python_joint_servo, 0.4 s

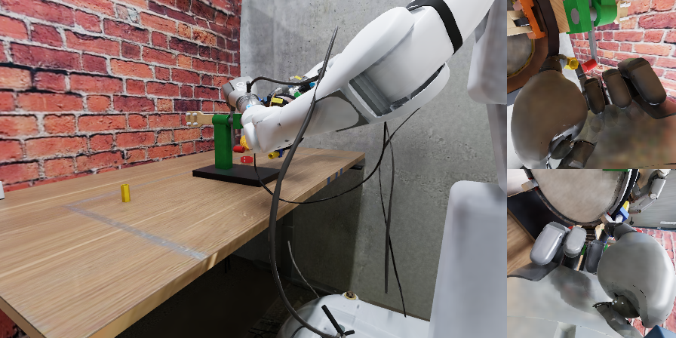R joints -35 -54 -23 -118 68 -47 3, 528 -40 248, -20 96 -21, -65 3 76, 0, tips -53 -161 220, -56 -165 222, -30 -140 134, -6 -137 139, 10 -146 127. L joints 47 51 40 -101 34 -16 47, 523 53 251, 48 -77 -41, 72 8 69, 16, tips -56 157 216, -55 183 217, -28 153 120, -7 157 116, 12 161 110. Camera 28 820 242, 52 -83 -22, -85 -53 0
right.servo_j([-0.606, -0.938, -0.393, -2.056, 1.185, -0.822, 0.045])
right.gripper.move(0.000)
right.move_thumb(-0.053, -0.161, 0.220)
right.move_index(-0.056, -0.165, 0.222)
right.move_middle(-0.030, -0.140, 0.134)
right.move_ring(-0.006, -0.137, 0.139)
right.move_little(0.010, -0.146, 0.127)
left.servo_j([0.812, 0.895, 0.698, -1.766, 0.599, -0.281, 0.813])
left.gripper.move(0.016)
left.move_thumb(-0.056, 0.157, 0.216)
left.move_index(-0.055, 0.183, 0.217)
left.move_middle(-0.028, 0.153, 0.120)
left.move_ring(-0.007, 0.157, 0.116)
left.move_little(0.012, 0.161, 0.110)

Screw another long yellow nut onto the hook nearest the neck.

right.move_thumb(-0.053, -0.160, 0.221)
right.move_index(-0.056, -0.165, 0.221)
left.servo_j([0.815, 0.901, 0.696, -1.761, 0.597, -0.286, 0.825])
left.gripper.move(0.028)
left.move_thumb(-0.058, 0.153, 0.217)
left.move_index(-0.057, 0.186, 0.218)
